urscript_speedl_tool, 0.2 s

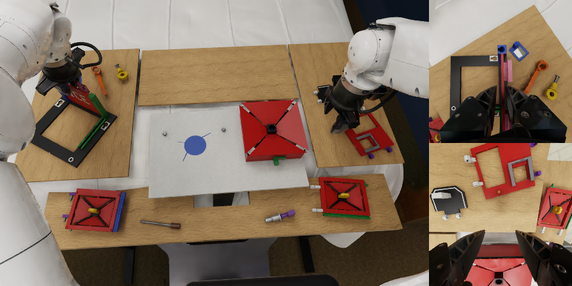R 309 626 378, 1 100 0, 7 0 -100, 58. L -386 594 456, -23 97 12, 46 0 89, 16. Camera 735, 0 90 44, 100 0 0

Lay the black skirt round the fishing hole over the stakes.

speedl(in_tool([0.000, 0.000, 0.000, 0.00, 0.00, 0.00]), a=5) # right
rq_move(76) # right
speedl(in_tool([0.001, 0.001, -0.001, 0.00, 0.00, 0.00]), a=5) # left
rq_move(255) # left
